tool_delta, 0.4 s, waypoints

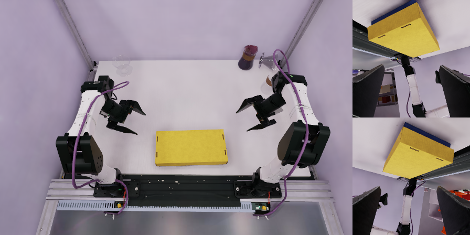R 277 788 429, -44 90 -3, 41 17 -89, 84. L -179 782 415, 44 90 0, 36 -17 92, 85. Camera 966, -2 87 49, 100 2 0

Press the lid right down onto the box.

R493516495492498500501 L497484500509499500499
